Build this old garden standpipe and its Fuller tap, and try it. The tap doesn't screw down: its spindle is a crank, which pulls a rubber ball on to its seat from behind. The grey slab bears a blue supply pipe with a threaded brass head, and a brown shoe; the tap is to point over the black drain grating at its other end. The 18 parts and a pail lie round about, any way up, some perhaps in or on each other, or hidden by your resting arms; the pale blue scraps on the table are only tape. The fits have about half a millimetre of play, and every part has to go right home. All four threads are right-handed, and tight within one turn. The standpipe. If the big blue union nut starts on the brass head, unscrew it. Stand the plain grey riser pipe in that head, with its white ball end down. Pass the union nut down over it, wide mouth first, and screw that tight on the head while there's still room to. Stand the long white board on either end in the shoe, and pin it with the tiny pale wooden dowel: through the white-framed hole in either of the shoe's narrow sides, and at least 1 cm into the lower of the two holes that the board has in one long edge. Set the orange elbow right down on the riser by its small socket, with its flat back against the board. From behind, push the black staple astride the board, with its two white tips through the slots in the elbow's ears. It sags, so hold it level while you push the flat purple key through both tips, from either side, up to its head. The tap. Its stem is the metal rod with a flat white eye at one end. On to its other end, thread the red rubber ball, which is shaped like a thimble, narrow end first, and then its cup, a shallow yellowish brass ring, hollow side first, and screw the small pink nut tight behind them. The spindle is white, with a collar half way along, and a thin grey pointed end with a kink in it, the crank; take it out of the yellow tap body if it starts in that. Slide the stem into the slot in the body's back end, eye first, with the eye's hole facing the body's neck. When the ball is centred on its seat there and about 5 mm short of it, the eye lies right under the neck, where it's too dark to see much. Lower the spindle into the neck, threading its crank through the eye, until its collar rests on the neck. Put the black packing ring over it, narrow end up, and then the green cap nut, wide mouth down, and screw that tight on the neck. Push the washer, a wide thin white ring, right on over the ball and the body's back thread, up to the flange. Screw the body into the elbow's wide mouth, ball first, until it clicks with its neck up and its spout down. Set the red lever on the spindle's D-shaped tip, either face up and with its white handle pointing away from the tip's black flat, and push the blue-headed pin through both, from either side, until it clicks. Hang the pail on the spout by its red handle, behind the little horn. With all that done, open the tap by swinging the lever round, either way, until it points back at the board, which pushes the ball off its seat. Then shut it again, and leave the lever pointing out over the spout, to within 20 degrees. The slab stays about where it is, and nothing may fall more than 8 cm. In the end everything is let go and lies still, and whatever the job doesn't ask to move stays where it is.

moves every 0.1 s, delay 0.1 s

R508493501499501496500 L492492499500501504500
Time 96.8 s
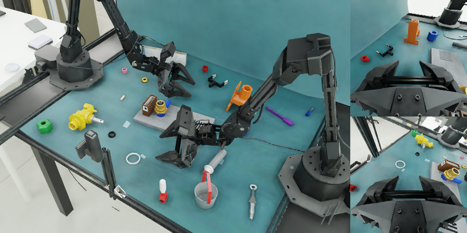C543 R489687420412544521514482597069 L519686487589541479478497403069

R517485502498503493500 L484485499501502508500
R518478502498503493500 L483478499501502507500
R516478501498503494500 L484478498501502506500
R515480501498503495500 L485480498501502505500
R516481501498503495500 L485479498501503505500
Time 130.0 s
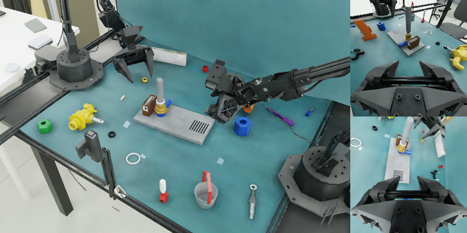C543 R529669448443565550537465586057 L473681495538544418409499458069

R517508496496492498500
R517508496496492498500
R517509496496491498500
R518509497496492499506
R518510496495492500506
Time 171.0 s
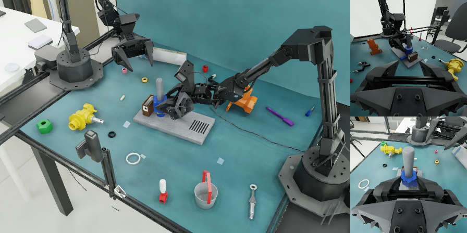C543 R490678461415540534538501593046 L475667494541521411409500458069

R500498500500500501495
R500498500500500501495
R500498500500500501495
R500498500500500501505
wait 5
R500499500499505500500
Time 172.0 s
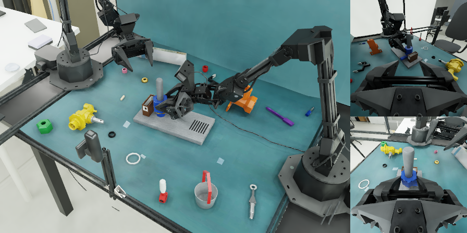C543 R489678461415539534537501593046 L475667494541521411409500458069

R500498501499510500500
R500499501499513500500
R500499500499513501500
R500498500499513501500
R501499501499514500500
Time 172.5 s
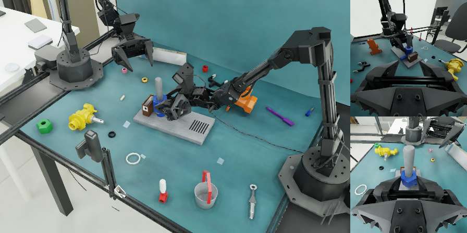C543 R490678462421539548552501585046 L475667494541521411409500458069

R500498500499514500500
R501498501499514501500
R501498501498514501500
R500499501498513501500
R499499501499514501500
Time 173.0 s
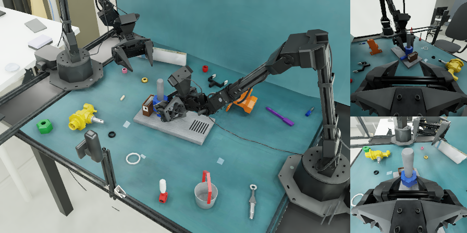C543 R490678462431540561567501575046 L475667494541521411409500458069

R500499502499515501500
R500499502499516501500
R500499502499516501500
R500499502500517502500
R499499502500518502500
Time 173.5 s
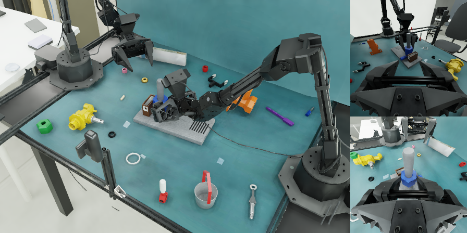C543 R490678462447540575582501558046 L475667494541521411409500458069

R500499502500520501500
R500498502500521501500
R500499502500521501500
R500498502500521501500
R499499502500514502500
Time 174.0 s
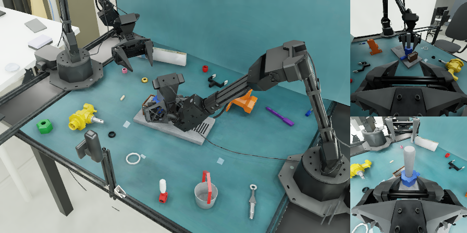C543 R491678462472540587595500531047 L475667494541521411409500458069

R499499503500507502500
R499498504500502502505
R498499503
R498499503
R499499504
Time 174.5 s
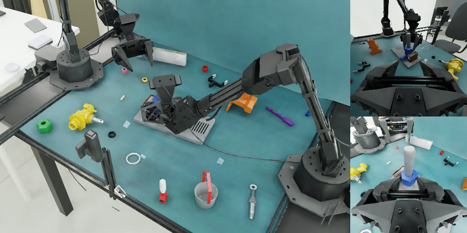C543 R491678462479540589597500523047 L475667494541521411409500458069

R499499504
R499499504
R498499503
R498499503
R498499503
R499499504
R498499503
R498498503500500501518
R498498503500500502518
R499500502500500500512
R498500500
R497502498
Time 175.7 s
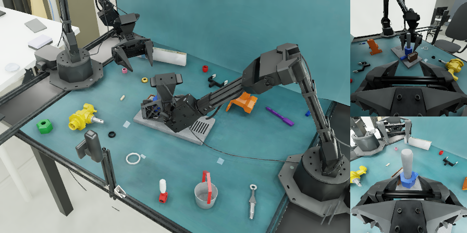C543 R491677463480539590598502520064 L475667494541521411409500458069

R497503498
R497502498
R497502498
R497502498
R497502498
R497502498
R498503498
R498503497
R498503498
R499502498
R499502498
R499502498
R499502498
R499502498
R499502498
R499502499
R500502499
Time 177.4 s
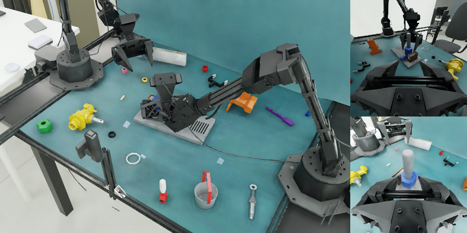C543 R491677463480539590598502521064 L475667494541521411409500458069

R500502499
hold
R500502499
R500502500
R503498489 L501502512503495502500
R506493479 L502504524505491505500
R508488471 L502504529506489506492
R508483469 L501504527506490505492
R510483474 L501504526506490505492
